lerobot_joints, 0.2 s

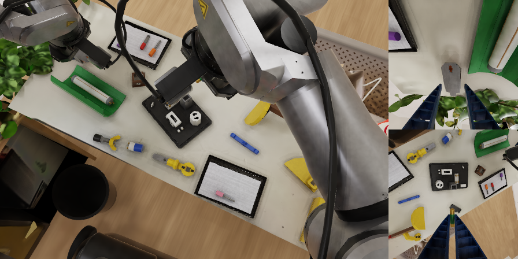R joints -109 -54 75 -73 71 -85 -12, 476 -83 257, 11 22 -97, 48 84 25, 7. L joints -89 49 -88 -58 -95 -74 -24, 526 304 50, 14 24 -96, -98 17 -10, 39. Camera 228 -157 758, 27 10 -96, 35 -94 0
{"right_j1.pos": -108.9, "right_j2.pos": -54.0, "right_j3.pos": 74.9, "right_j4.pos": -73.3, "right_j5.pos": 70.6, "right_j6.pos": -85.0, "right_j7.pos": -12.1, "right_grip.pos": 7, "left_j1.pos": -88.8, "left_j2.pos": 49.0, "left_j3.pos": -88.1, "left_j4.pos": -58.4, "left_j5.pos": -94.6, "left_j6.pos": -73.6, "left_j7.pos": -23.8, "left_grip.pos": 38}

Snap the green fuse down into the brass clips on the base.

{"right_j1.pos": -112.2, "right_j2.pos": -49.2, "right_j3.pos": 74.4, "right_j4.pos": -68.0, "right_j5.pos": 70.2, "right_j6.pos": -86.8, "right_j7.pos": -11.6, "right_grip.pos": 0, "left_j1.pos": -88.8, "left_j2.pos": 49.0, "left_j3.pos": -88.1, "left_j4.pos": -58.4, "left_j5.pos": -94.6, "left_j6.pos": -73.6, "left_j7.pos": -23.8, "left_grip.pos": 37}
